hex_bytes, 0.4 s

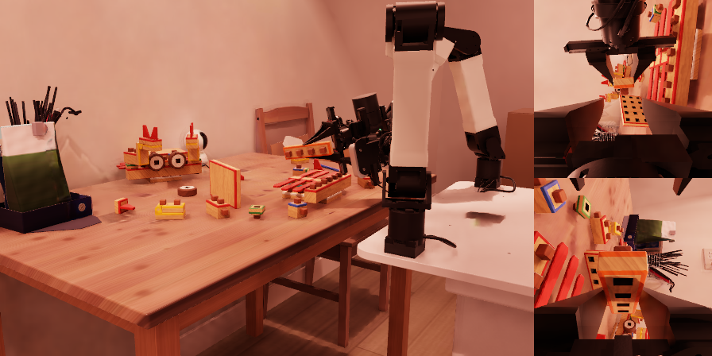R 104 198 1246, -92 25 -30, -25 -97 -5, 31. L 175 180 1165, -60 14 78, 22 97 -1, 47. Camera 334, 0 21 98, 100 0 0

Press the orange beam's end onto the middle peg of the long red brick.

8877BF8137BE84587BC98800800800800800800746
